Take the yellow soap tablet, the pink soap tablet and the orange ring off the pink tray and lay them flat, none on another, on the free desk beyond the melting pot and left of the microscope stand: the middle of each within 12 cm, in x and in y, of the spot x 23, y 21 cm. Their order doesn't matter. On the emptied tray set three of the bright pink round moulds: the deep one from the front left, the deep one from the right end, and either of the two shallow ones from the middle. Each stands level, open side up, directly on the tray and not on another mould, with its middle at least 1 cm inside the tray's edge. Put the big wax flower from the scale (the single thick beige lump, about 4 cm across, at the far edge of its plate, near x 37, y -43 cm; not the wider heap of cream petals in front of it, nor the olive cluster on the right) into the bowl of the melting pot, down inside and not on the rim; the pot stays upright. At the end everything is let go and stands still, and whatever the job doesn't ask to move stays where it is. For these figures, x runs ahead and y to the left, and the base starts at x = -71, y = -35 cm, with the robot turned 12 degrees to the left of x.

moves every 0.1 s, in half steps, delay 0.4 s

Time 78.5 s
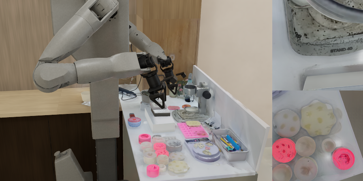C520 R531645601541591493481500402089e405604574 L561685748529596502503501400089e473595819 E500540

L511496431
L518498438497496504500e587466478
R500496500 L530500442499494506500e612448472
L550498431501492504500e629446454
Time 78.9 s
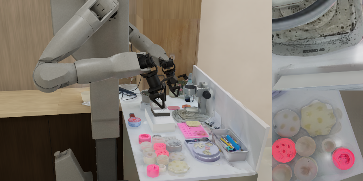C520 R531645601541591493481500402089e405604574 L562685736527596502506500400089e480598814 E500540

L550492431e611458453
L559498425500496502500e598480437
L563510427499496504500e577500427
R500496500 L560520433499496506500
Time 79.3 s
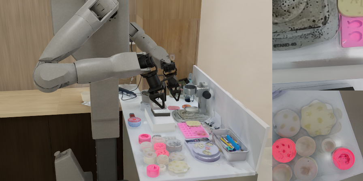C520 R531645601541591493481500402089e405604574 L564688728523597502509500400089e493596807 E500540

L529514458
L531524475499498506500
L540538488499496506500
R500496500 L548542492499496504500e505534446
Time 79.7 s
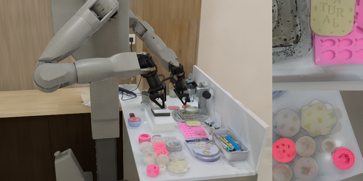C520 R531645601541591493481500402089e405604574 L574691716521598503512500401089e506595797 E500540

L538542490497498504500e496538449
L523552496497498506500
L513556506501498506500
L511538506
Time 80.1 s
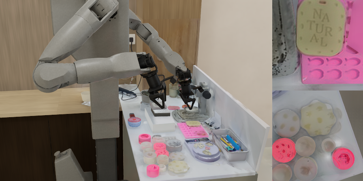C520 R531645601541591492481500402089e405604574 L583696715518598504514501401089e510598789 E500540

R500496500 L508526501
R500496500 L503524496e489518478
L497524493e487520478
L489528492
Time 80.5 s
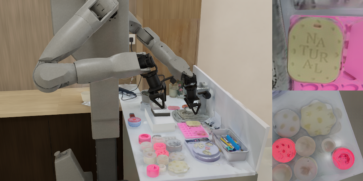C520 R531645601541591492481500402089e405604574 L588705716516599503516500401089e510603782 E500540

L493522495
R500496500 L499516496
L499514496
R500496500 L495516495
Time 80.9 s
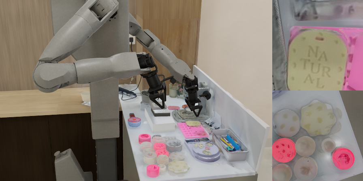C520 R531645601541591492481500402089e405604574 L589709716516599503516500401089e509605779 E500540

L493514495
L493508495
L493502495
L495500495
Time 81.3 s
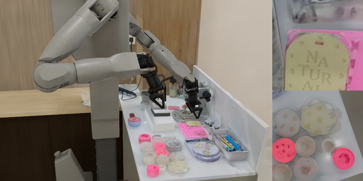C520 R531645601541591492481500402089e405604574 L590712716516599503516500401089e509606777 E500540

L494500497
L496500497
R500496500 L496498497
hold
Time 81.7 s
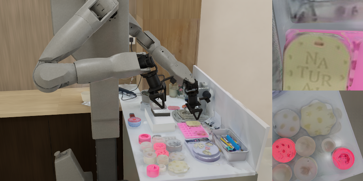C520 R531645601541591492481500402089e405604574 L590713715516599503516500401089e509607776 E500540

hold
hold
hold
R500496500
hold
hold
R500496500
hold
R500496500
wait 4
R500496500
hold
hold
hold
R500496500
L504518499
L506532499
L505538497
L499522492
L501516492
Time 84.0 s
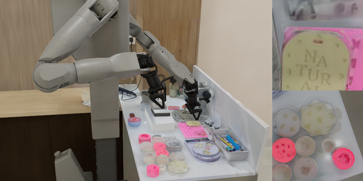C520 R531645601541591492481500402089e405604574 L590715716516599502516500401089e509608775 E500540

L505514497
L504514499e493510481
R500496500 L498514498e491512482
R500496500 L493518493
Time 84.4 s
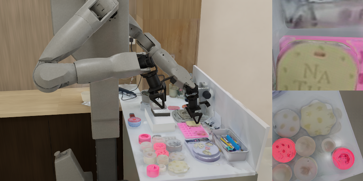C520 R531645601541591492481500402089e405604574 L591720715516599502516500401089e509610771 E500540

L501514494
R500496500 L503512496
R500496500 L503506496
L501502496
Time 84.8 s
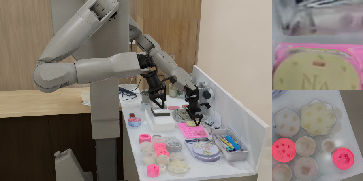C520 R531645601541591492481500402089e405604574 L591723716516599502516500401089e509611768 E500540

hold
R500496500
L498496498
L498496498
